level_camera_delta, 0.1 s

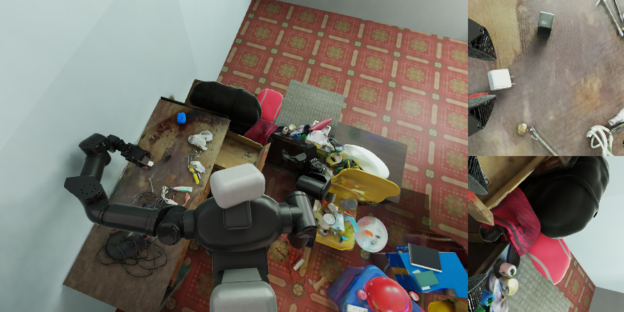R 310 1040 398, -28 58 76, 94 -1 35, 92. L -529 1092 329, 19 98 -9, -44 1 -90, 42. Camera 1162, -1 95 31, 100 1 0

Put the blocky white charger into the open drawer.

L499507499500493501499
